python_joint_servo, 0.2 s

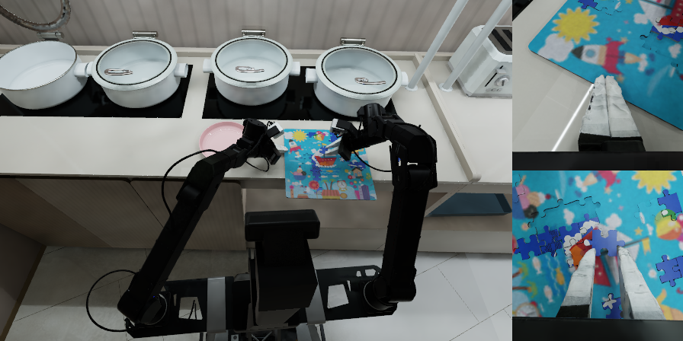R joints -3 128 -99 40 39 -63, 452 -247 48, 28 62 -74, 92 -39 1, 24. L joints -36 151 -118 -1 -27 17, 489 -102 14, 36 -79 -50, -91 -41 -1, 0. Camera -113 44 809, 54 -4 -84, -6 -100 0
right.servo_j([-0.057, 2.238, -1.724, 0.701, 0.676, -1.094])
right.gripper.move(0.024)
left.servo_j([-0.628, 2.644, -2.066, -0.015, -0.465, 0.292])
left.gripper.move(0.000)

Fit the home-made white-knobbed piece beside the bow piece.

right.servo_j([0.006, 2.426, -2.095, 1.037, 0.714, -1.305])
right.gripper.move(0.019)
